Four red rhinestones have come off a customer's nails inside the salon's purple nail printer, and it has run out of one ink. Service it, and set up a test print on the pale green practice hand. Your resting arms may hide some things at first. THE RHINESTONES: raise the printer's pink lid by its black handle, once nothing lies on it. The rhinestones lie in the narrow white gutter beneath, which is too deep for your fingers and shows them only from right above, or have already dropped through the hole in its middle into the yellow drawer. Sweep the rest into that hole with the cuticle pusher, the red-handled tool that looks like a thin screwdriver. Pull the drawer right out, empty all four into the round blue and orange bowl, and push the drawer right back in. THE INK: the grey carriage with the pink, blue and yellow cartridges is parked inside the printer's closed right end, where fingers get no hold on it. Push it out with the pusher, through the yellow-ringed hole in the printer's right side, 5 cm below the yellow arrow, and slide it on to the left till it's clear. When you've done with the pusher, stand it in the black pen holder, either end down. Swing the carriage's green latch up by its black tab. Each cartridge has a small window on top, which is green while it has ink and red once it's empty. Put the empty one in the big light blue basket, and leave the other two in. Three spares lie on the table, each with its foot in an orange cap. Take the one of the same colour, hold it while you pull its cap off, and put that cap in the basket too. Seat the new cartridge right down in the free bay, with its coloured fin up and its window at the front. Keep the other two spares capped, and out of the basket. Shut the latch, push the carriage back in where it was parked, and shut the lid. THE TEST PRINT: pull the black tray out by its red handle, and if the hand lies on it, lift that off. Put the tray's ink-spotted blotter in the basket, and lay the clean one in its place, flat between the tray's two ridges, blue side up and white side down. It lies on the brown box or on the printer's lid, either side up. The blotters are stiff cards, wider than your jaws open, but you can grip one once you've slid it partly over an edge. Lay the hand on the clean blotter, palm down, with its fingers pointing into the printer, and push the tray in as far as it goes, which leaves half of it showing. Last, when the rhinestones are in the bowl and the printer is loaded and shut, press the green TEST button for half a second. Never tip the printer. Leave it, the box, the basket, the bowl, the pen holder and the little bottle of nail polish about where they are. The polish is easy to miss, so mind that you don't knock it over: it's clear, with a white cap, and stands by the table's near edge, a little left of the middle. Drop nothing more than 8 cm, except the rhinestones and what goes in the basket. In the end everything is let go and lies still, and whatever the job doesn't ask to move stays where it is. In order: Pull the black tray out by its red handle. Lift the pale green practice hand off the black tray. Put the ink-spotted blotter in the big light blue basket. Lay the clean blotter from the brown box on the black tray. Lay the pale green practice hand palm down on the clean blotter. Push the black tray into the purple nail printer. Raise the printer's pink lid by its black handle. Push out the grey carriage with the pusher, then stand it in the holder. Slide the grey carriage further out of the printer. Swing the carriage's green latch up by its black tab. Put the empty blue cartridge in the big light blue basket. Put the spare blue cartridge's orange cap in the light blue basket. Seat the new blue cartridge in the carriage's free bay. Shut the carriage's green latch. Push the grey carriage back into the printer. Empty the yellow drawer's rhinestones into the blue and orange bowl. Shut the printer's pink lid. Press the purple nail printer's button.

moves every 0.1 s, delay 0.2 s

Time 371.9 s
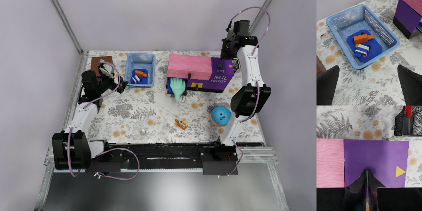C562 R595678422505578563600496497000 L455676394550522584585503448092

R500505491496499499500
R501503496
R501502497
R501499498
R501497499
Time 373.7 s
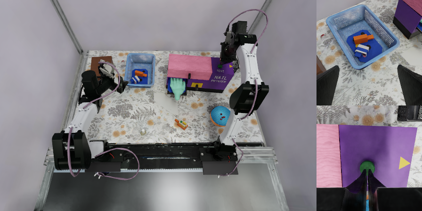C562 R595682418505584553600496498000 L455676394550522584585503448092

R500496500
R500496500
R500496500
R500496500
R500500500
R500504500
R500508500
R500510501
R499511500501500500500
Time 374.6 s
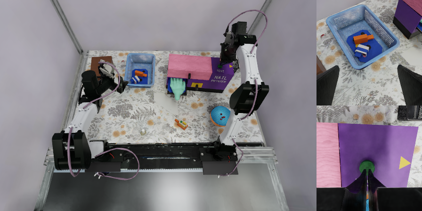C562 R595683417505585552600496499000 L455676394550522584585503448092

R499513498498501501500
R499520494494501501500
R499526489490501501500
R499531485487501501500
R498533482485501501500
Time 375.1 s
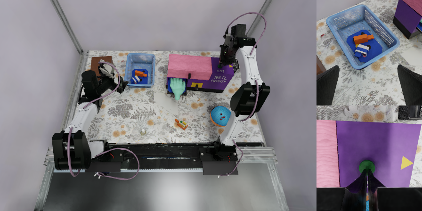C562 R595685416505584553600496499000 L455676394550522584585503448092

R498534482485501502500
R498533482485501502500
R498533482485501502500
R499529485487501501500
R499524489490501501500
R499520492492501501500
R499516494494500501500
R499517494494500501500
R499517494494501501500
R500517494494501501500
R500517494493501501500
R499517494493501501500
R500517494493501501500
R500517494493501501500
R499517494494501501500
R499517494493501501500
R499517494493501501500
R499517494493501501500
R499517494494501501500
R499517494494501501500
R499499497495501501540
R500482499497500501540
R500474500498501501540
R500474501500501500513
R501477498499501500509
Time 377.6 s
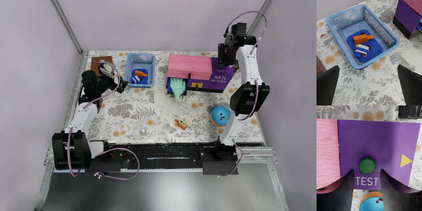C562 R595681416504585553600496499040 L455676394550522584585503448092

R501479499499501500500
R500483495501501500500
R500487489503501500500
R501489483505501500500
R501477483511501500500
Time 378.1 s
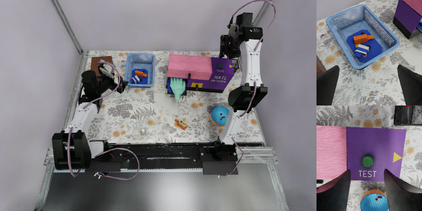C562 R595671417505583556600495499049 L455676394550522584585503448092

R502465483520501499500
R503464483524501499500
R504469484523501499500
R505474496520501499500
R505478503518500499500
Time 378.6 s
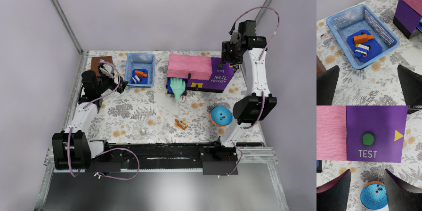C562 R594669404505579561600495498049 L455676394550522584585503448092

R505486505515500500500
R505490501512500500500
R505486500512500500500
R504482501513500500500
R504483502512500500500
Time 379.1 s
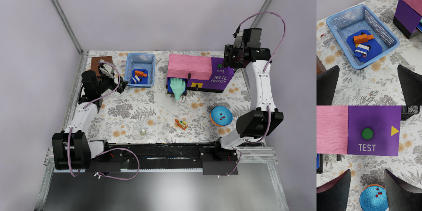C562 R595665400506571571600495497049 L455676394550522584585503448092

R503486501511500500500
R504487502511500500500
R503489502510500500500
R504489505508500501500
R503489508507500501500
